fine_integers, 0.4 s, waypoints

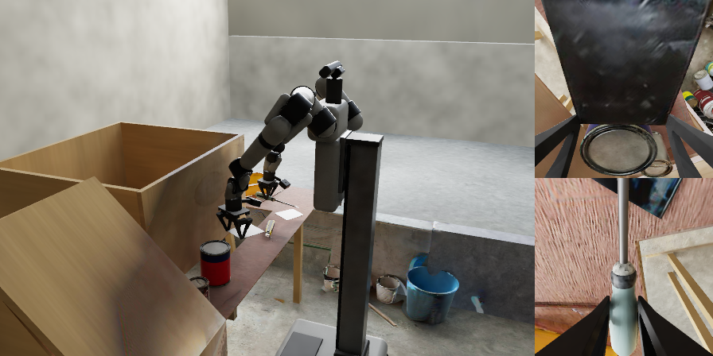R 336 -212 58, 7 -1 -100, 21 98 1, 26. L 223 375 164, -1 -1 -100, -89 46 1, 81. Camera -453 1739 919, 35 -87 -34, -93 -38 0
33576,-21165,5825,3175,30497,-6,2553,22262,37509,16372,16225,-26755,-22,8053

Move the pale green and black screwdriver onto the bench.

30502,-10888,8138,8353,29784,136,1565,22253,37500,16346,16222,-26759,-21,7097
